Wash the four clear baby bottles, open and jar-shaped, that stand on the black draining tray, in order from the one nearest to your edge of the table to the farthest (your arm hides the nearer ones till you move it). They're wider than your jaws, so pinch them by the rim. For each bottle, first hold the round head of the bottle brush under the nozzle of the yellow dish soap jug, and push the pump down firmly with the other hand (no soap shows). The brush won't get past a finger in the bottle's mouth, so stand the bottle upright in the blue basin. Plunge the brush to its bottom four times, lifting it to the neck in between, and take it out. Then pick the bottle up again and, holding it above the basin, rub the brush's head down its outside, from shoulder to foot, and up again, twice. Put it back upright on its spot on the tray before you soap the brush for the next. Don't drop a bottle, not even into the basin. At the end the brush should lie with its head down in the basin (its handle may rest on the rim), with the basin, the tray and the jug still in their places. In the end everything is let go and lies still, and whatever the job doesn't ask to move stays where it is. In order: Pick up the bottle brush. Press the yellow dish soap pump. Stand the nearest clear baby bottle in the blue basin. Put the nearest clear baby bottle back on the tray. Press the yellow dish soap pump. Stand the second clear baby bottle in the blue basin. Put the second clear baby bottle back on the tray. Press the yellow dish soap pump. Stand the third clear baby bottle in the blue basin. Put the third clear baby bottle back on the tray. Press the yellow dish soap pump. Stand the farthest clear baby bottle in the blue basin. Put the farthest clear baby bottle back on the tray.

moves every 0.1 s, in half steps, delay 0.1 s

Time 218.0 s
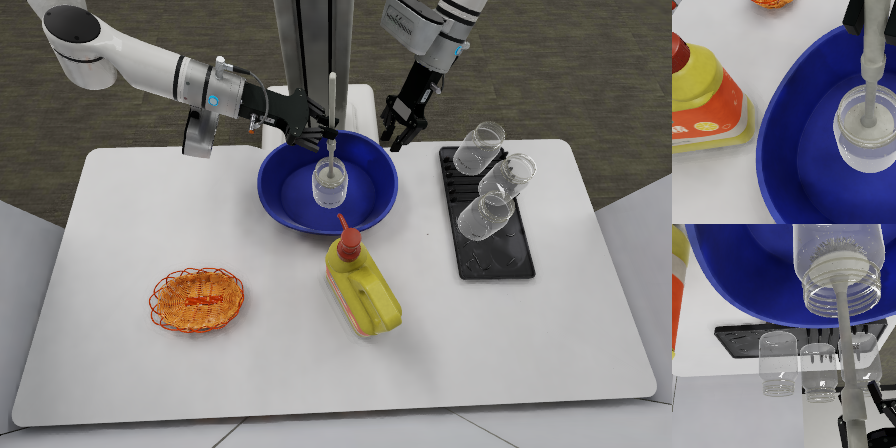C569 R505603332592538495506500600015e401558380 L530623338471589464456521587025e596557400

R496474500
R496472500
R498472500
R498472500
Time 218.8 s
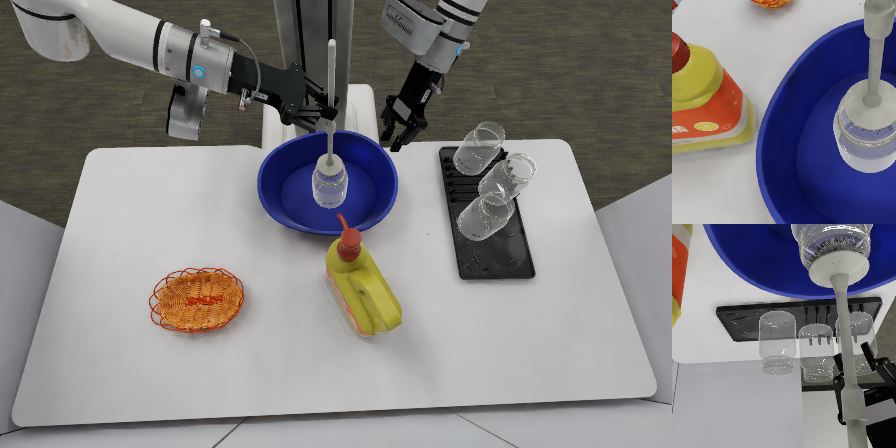C569 R505591332592539495506500600015e396552378 L530623338471589464456521587025e596557400

R498470500
R498470500
R498484500
R498496500
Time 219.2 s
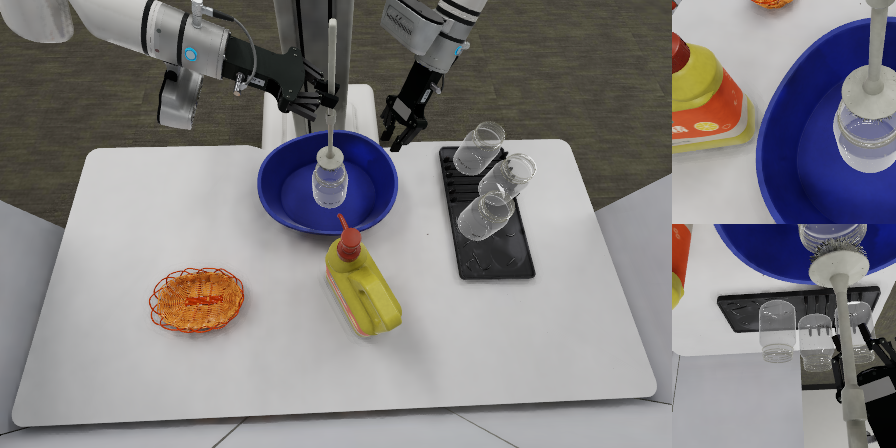C569 R505586332592539495506500600015e395550377 L530623338471589464456521587025e596557400

R498500500
hold
R490494518496494498490e494504512
R468482559488482494490e479514541
R443472607478472489490e466520577
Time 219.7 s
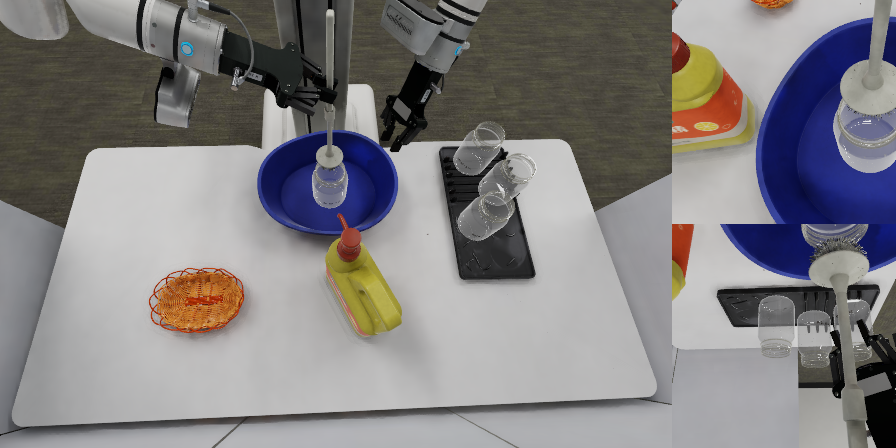C569 R503584337593536499499506600015e393551382 L530623338471589464456521587025e596557400

R429470632472468489490e459518597
R429476626474470491490e468512593
R450486587484480494490e480506566
R477498537496494498490e491502532
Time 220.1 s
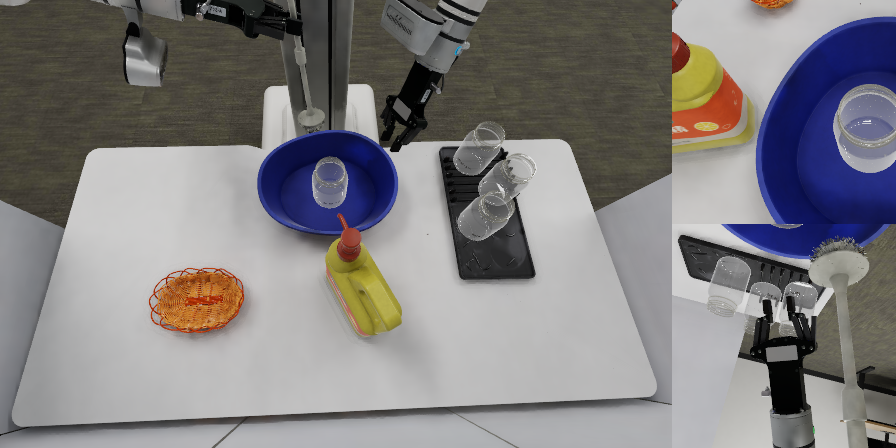C569 R490578360594531512480525595015e387553395 L530623338471589464456521587025e596557400

R494500510
hold
hold
hold
